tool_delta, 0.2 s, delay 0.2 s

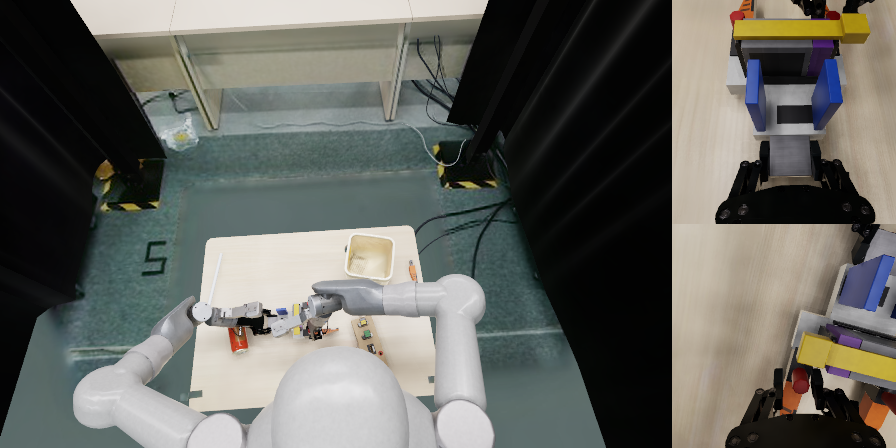R -103 1240 253, -24 97 -10, -33 2 95, 26. L -237 1273 289, 77 63 5, 7 -1 -100, 36. Camera 1299, -1 89 46, 100 2 0

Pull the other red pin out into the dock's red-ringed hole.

R499502499499500500501 L498497499501499499464
